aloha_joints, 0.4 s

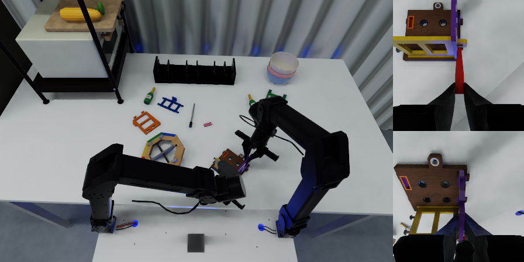R joints 17 100 73 -79 -20 55, 221 -184 88, -32 25 -91, -65 -76 1, 6. L joints -82 105 74 -34 -22 -38, 111 -99 76, 39 -33 -86, -65 -76 0, 11. Camera -171 4 853, 56 1 -83, 2 -100 1
[-1.432, 1.832, 1.291, -0.594, -0.388, -0.665, 0.13, 0.291, 1.741, 1.278, -1.371, -0.348, 0.956, 0.07]

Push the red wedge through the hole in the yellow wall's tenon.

[-1.411, 1.860, 1.322, -0.587, -0.376, -0.640, 0.00, 0.291, 1.741, 1.278, -1.371, -0.348, 0.956, 0.00]
